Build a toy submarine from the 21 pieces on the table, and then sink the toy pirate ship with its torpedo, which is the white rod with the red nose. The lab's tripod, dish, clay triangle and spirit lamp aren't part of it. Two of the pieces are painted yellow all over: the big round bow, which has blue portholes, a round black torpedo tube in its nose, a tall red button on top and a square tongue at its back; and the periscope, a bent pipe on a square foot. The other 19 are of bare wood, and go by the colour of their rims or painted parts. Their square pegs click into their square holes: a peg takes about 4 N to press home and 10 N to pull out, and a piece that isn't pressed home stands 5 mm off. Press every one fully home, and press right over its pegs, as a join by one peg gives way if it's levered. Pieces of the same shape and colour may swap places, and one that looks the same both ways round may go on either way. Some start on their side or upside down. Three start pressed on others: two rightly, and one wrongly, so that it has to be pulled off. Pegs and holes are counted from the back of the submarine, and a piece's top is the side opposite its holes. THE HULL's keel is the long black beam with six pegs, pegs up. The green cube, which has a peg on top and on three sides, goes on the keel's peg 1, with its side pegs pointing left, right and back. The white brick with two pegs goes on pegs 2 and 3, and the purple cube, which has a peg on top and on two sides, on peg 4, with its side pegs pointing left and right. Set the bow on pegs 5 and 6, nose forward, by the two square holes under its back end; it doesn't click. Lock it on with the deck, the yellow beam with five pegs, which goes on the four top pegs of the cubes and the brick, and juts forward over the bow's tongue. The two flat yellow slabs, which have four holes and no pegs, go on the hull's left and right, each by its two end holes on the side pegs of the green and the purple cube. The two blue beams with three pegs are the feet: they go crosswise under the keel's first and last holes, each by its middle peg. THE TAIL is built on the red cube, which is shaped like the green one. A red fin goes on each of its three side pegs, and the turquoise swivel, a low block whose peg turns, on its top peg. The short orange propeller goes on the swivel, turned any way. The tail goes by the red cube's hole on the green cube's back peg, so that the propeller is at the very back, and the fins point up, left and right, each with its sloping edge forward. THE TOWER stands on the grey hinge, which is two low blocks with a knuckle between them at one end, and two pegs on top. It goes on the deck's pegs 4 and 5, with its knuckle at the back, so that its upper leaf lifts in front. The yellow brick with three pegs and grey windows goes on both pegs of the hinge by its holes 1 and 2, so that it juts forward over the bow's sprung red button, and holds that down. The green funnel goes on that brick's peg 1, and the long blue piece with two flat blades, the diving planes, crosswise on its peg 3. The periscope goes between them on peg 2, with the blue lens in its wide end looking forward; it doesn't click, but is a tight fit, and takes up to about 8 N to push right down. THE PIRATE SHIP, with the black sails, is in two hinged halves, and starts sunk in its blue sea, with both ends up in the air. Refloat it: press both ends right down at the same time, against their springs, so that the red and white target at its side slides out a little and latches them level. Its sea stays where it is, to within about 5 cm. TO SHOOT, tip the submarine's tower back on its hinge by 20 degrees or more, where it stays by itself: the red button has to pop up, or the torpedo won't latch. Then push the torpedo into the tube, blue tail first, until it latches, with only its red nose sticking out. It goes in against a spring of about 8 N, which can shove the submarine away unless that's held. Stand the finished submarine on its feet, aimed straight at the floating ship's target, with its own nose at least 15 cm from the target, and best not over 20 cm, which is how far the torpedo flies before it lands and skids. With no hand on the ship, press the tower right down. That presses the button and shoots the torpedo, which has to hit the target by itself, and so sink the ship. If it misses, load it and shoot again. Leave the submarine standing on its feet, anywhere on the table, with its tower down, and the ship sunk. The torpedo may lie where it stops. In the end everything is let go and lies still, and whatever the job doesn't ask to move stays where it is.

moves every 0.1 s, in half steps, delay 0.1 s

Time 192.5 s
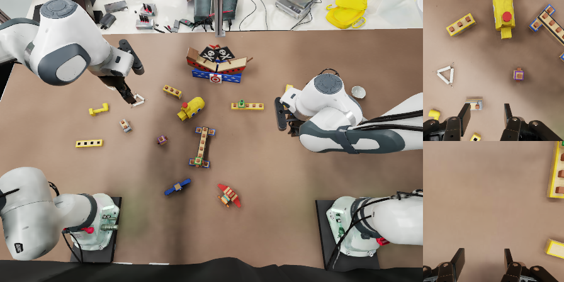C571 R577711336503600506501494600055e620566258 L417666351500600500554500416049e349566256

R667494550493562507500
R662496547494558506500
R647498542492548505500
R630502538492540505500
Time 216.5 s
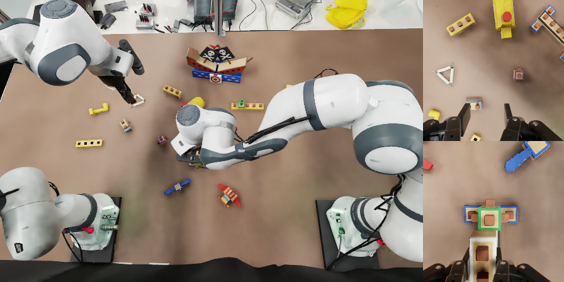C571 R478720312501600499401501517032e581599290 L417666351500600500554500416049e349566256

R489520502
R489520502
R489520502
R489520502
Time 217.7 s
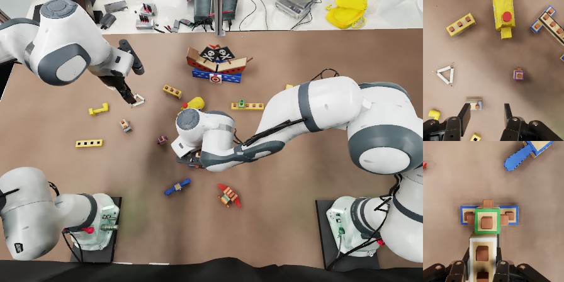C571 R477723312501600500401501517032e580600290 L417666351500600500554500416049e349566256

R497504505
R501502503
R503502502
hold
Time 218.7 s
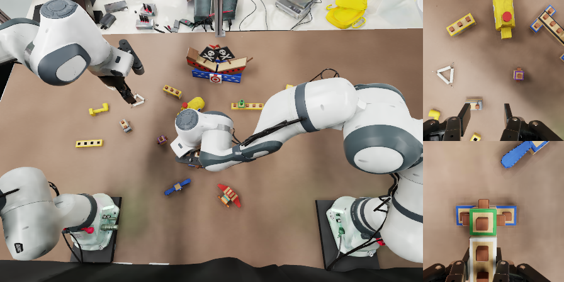C571 R476725312501600500401501517032e579602291 L417666351500600500554500416049e349566256

R504514498
R504518498
R507522497
R507526497
R507530497
R507534497
R507534497
R507532497
R507530497
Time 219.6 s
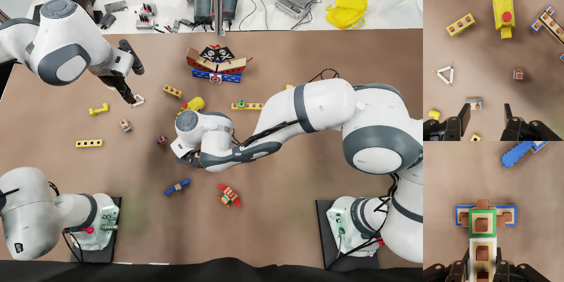C571 R476726312501600501401501517032e578602291 L417666351500600500554500416049e349566256

R507530497
R507528497
R507528497
R507528497
R507528497
R507526497
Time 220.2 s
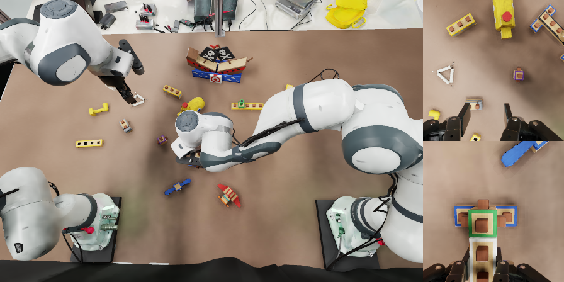C571 R476726312501600501401501517032e578603291 L417666351500600500554500416049e349566256

R505526496
R508530495
R508534495497500498490
R509538496
R509542496
R509542496
R509542496
R509542496
R509542496
R509542496
R509542496
R509542496
R509542496
R509542496
R509542496
R507532497 L516512512500506500529
R506520499 L530524527500514500529
R503510499500500500490 L562548556500538500528
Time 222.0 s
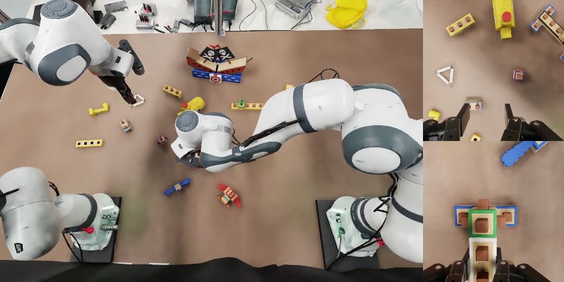C571 R476726312501600501401501517032e578603291 L417667351501600500553500415057e350566257

R500500500 L587568584499558502514
R500500500500500500518 L602586603501578506500
R503500499500500500518 L609596615504592509500
R503500499500500500518 L595612582505600510500
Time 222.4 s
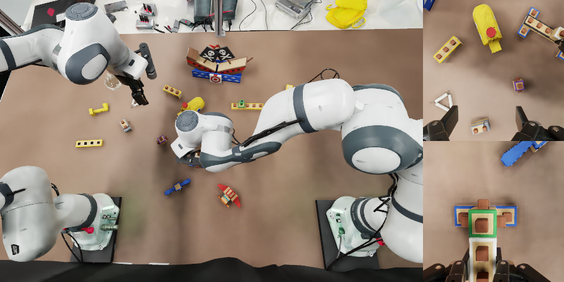C571 R476726313501600501401501517035e578603291 L429675357505600498526497403078e363566264

R501500498500500500512 L577622547505604510500
R501478498 L537616486505604508500
R501456498 L505600439503604502500
R513418509500504500500 L477580398501602498500
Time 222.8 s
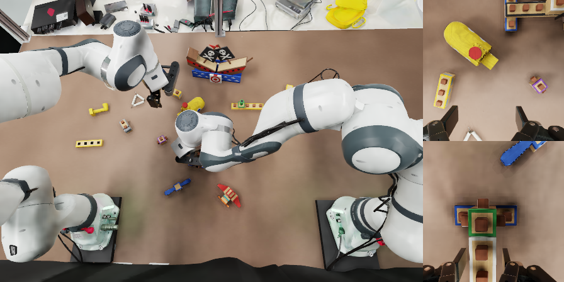C571 R476726313501600501402501517050e579602291 L439694362498600499473499404078e385569272

R531386515500508500500 L457566370499602494500
R579392548498528503500 L447558360499594494500
R621414575494546506500 L447550357500586493500
R658456594492568509500 L457546375500568493500
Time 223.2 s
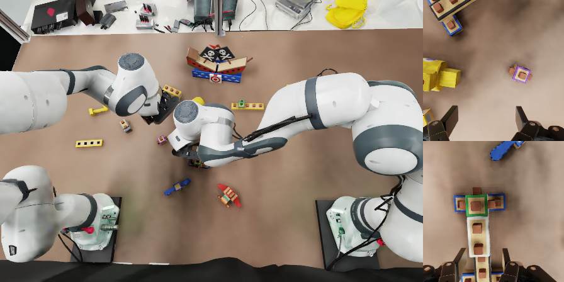C571 R476714319498600504403497524050e583597290 L435707346497600499431497427078e383568270

R673490601490580515500 L466544393500552493500
R672508595488590519500 L480540430502532494500
R664514588486594517500 L490540460502520497500
R656512583485596519500 L496524483502512497500
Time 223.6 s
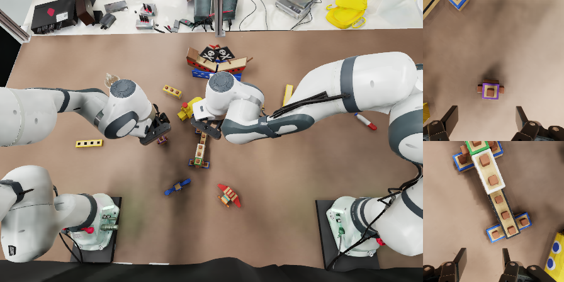C571 R497712338492600502420492560050e596589292 L429715331499600499416498446078e376567268

R647506582485598519500 L500514496501508498500
R644504583483596520500 L502508501
R643502584481592519500 L503506502
R635502579482580517500 L503506502
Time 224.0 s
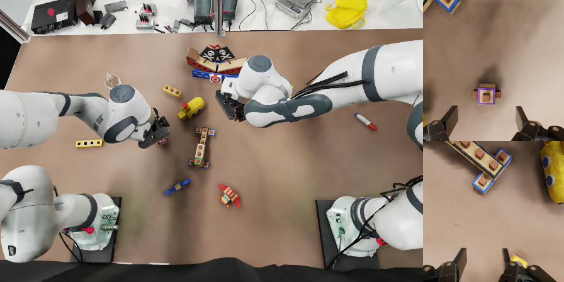C571 R515715353484599502454491588050e604586293 L429717330499600499415499448078e377567268

R624500574484570514500 L503506502
R603500558486556510500 L502506501
R584498544489544510500 L501506503
R560498529492532509500
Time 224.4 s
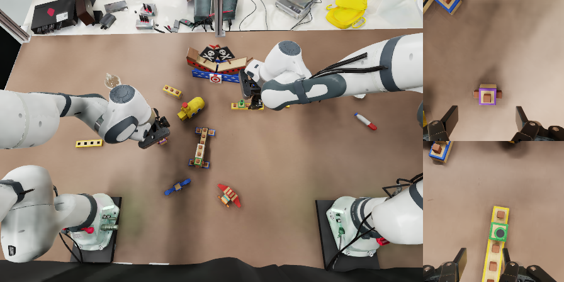C571 R535717369477597501492497600050e613585297 L429717330500600499414499449078e377567268

R546498517493524507500
R528500504494516506500
R515500495495510504500
R508498488497506505500 L499496502
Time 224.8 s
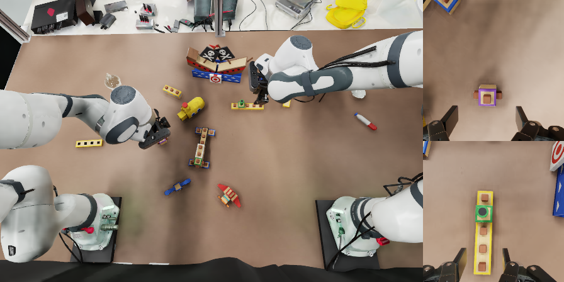C571 R541717374476597502502499600050e616585297 L429718330499600499414499449078e378567268

R504498486497506505500 L499496502
R504498486497504505500 L499496502
R504498486497504505500
R505498489
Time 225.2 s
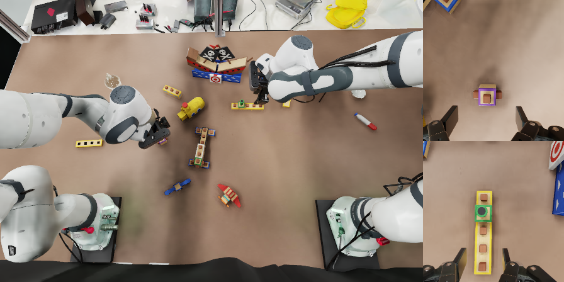C571 R541717374475597502503499600050e616585297 L429718330499600499414499449078e378567268

R505496492
R506494494
R505494496
R505494496
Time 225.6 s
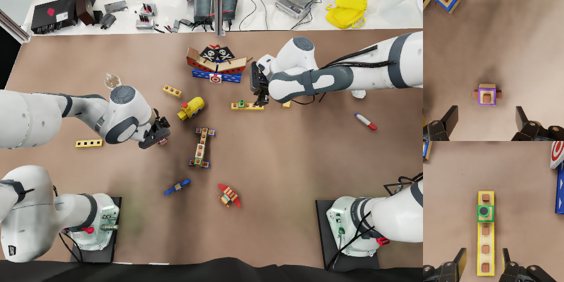C571 R542718373473596501505501600050e616585297 L429718330499600499414499449078e378567268

R504494498
R501496498
hold
hold
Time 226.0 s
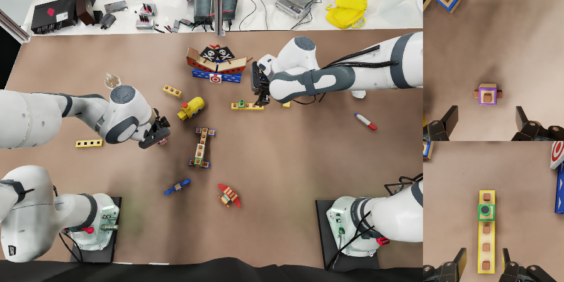C571 R542717373474596501504500600050e617584297 L429718330500600500414499449078e378567268

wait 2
L499512497
L498526499
L498538499
L498550499
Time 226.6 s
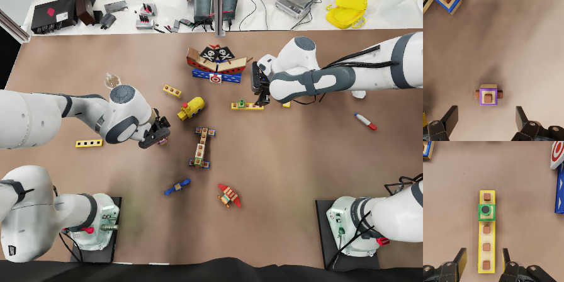C571 R542717373474596501504500600050e617584297 L430718330500600499414500450078e379567268

L496560502
L495564504
L494562506504500505500
L493558507
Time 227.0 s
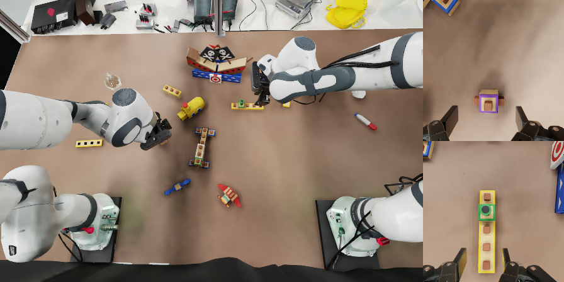C571 R542717373474596501504500600050e617584297 L430722329502600498414500450078e383568269

L494554510
L495550511
L496546514502500504500
L498544515
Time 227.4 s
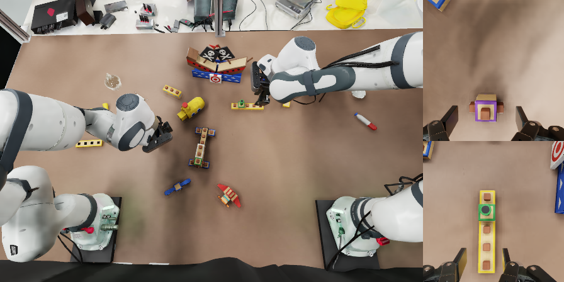C571 R542717373474596501504500600050e617584297 L430727329501600499413500450078e390570271

L498536515
L497536512
L497536512
L497536512
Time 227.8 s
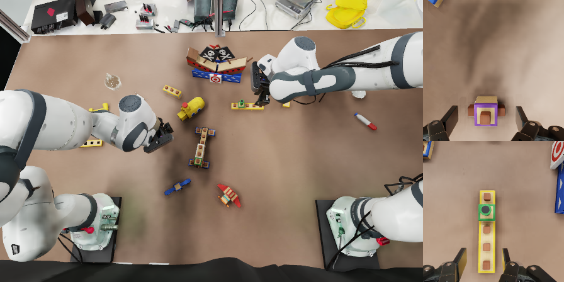C571 R542717373474596501504500600050e617584297 L430731329501600499413500451078e393572273

L495534511
L495532511
L495530511
L496526510
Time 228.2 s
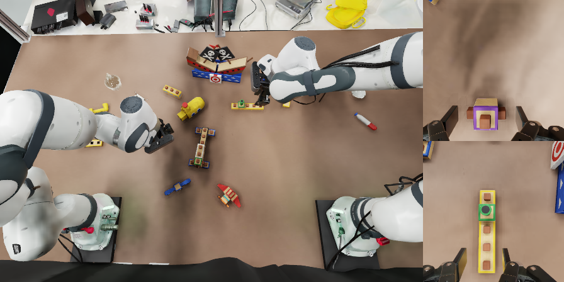C571 R542717373474596501504500600050e617584297 L430733329500600499413500451078e395573274

L496524510
L496520510
L495520511
L495520511502500501460
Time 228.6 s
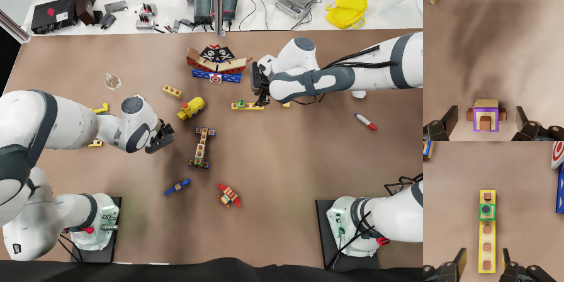C571 R542717372474596501504500600050e617584297 L430733329500600499413500451078e396574274

L495518508502500501460
L496514507502500501460
L498508503502500501460
L499502502502500501460
